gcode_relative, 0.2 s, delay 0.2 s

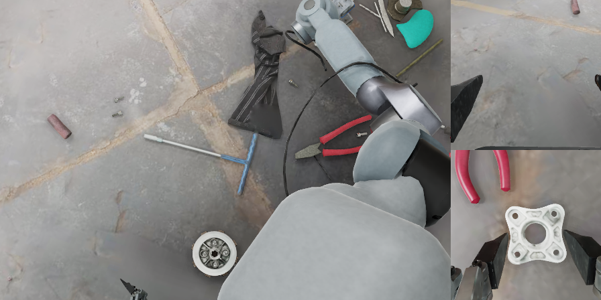R 266 -650 12, -8 -30 -95, -96 27 0, 56. L 304 211 234, 81 -12 -58, -14 -99 1, 101. Camera 109 41 1453, 14 -19 -97, -81 -59 0

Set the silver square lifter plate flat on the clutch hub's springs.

T1 G91 G1 X-0.2 Y1.5 Z13.3 A0.0 B-0.5 C0.9 S36.9
